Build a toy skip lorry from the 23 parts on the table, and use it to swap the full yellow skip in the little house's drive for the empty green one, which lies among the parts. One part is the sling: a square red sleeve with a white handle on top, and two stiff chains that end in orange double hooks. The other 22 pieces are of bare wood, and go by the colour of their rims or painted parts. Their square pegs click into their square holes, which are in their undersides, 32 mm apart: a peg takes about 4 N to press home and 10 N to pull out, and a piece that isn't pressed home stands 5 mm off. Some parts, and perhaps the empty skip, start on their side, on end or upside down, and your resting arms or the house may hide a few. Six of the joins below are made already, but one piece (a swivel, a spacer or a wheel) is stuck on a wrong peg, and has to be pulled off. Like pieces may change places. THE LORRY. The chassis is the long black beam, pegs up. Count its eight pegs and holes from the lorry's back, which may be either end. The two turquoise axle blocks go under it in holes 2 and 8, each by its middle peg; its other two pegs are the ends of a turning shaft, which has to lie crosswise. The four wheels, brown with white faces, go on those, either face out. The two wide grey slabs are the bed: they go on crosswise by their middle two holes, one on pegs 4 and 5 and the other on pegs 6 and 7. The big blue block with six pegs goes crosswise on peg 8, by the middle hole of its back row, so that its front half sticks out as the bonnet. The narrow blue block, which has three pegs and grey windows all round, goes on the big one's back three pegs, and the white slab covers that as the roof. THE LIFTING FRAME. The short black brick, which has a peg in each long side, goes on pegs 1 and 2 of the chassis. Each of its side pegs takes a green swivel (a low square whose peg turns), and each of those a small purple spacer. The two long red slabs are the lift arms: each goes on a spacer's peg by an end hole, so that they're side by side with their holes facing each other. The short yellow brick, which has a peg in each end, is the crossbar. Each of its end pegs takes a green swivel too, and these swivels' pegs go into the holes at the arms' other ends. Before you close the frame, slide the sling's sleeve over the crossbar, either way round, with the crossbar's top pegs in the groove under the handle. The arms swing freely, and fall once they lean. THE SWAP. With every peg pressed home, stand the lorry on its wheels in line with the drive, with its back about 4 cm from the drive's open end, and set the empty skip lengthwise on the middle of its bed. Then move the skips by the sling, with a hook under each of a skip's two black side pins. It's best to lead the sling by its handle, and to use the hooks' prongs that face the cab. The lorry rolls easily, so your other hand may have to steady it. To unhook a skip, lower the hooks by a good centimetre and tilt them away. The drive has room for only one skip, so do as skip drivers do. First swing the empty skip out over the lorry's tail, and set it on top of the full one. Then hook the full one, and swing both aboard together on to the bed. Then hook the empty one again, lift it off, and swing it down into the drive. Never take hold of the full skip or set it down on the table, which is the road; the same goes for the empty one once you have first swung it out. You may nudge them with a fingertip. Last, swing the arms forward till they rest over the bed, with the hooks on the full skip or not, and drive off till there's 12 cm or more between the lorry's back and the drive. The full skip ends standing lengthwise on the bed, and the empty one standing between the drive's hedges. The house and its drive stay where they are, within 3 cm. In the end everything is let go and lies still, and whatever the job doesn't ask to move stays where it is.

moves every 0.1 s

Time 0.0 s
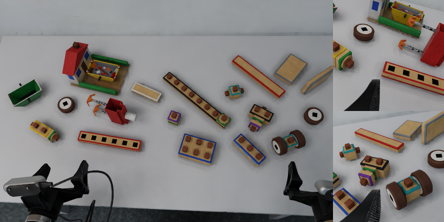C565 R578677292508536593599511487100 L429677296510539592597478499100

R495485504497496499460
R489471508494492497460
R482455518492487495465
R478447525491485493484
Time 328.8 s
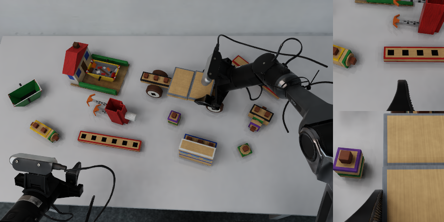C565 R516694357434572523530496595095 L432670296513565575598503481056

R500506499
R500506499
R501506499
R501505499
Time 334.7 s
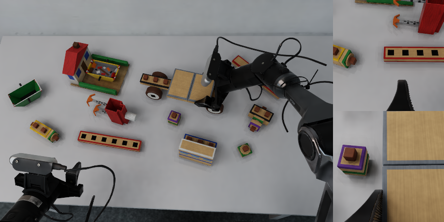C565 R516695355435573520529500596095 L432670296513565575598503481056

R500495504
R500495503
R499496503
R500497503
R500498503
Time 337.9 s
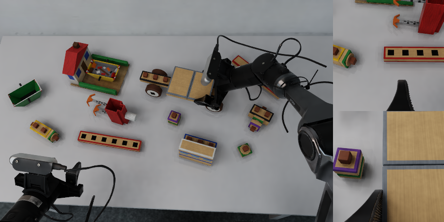C565 R516695357434572522530498595095 L432670296513565575598503481056

R501505498
R500503499
R500503499
R500502499
R500502499
R500502499
R500502499
R500502499
R500502499
R500502499
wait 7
R501507498
R502512496498500499490
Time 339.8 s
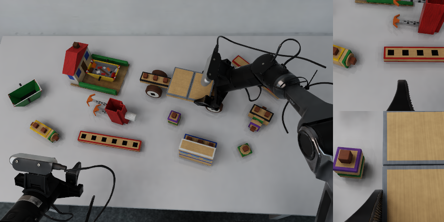C565 R516695357434572523530498595095 L432671296513565575598503481056

R503517495496499498490
R504522493495499497490
R505527492494499496490
R505532490493499496490
R506537488491499495490
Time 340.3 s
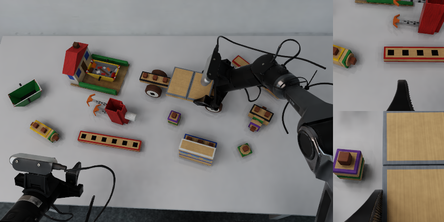C565 R515695357433571523531498595095 L432671296513565575598503481056

R507542487490499494490
R508546485489498493490
R509551484488498493490
R510556482487498492490
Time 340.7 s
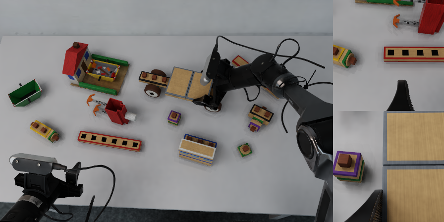C565 R515695357433571522530499595095 L432671296513565575598503481056

R512559481487498492490
R512558480487498491490
R512554481488498492490
R512554481488498492490
R513551481489498491490
R513549482490498491490
R514549482490498491490
R514550482490498491490
R514553482490498491490
R514556482491498490490
R514555482492498490490
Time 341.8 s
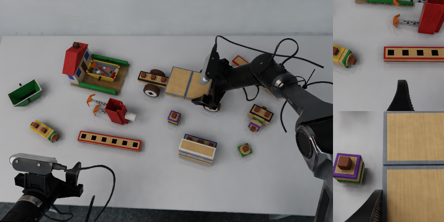C565 R514695357433570522530499595095 L432671296513565575598503481056

R514555483494498490490
R515556483493498490490
R516557483492498489490
R516557481489498489490
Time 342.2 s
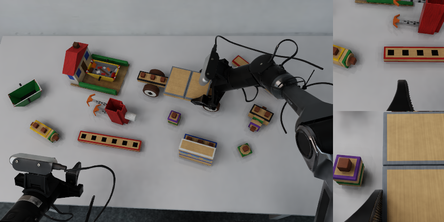C565 R514695357432570523530498595095 L432671296513565575598503481056

R516556480486498490490
R516555480485498491490
R515554479484498491490
R515552479484498492490
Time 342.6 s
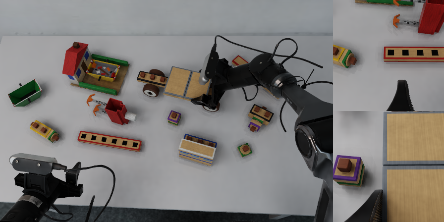C565 R513695358432570522530499595095 L432671296513565575598503481056

R516551479484498492490
R516552479485498492490
R516552479485498492490
R516552480489498491490
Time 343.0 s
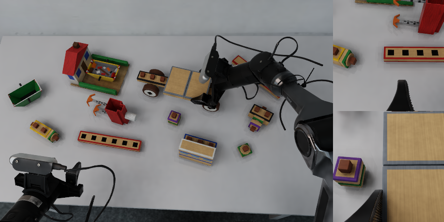C565 R513695358432570520530501595095 L432671296513565575598503481056

R517552481492498490490
R517554481492498490490
R516556479490498490490
R516557479489498489490
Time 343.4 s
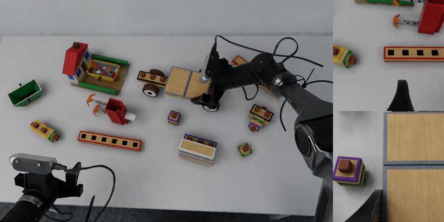C565 R513695358431570521530501595095 L432671296513565575598503481056

R516557479489498489490
R516557479489498490490
R516557479489498490490
R516557479489498489490
R516557479489498489490
R515542483492499491490
R513528487495499493490
R511515490497499494490
R508502494499500496490
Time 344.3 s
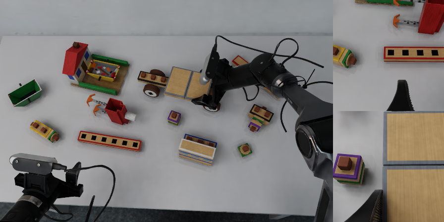C565 R514695357432570522530499595095 L432671296513565575598503481056

R507496496500500497490
R505491498501500499490
R504492498
R503494498
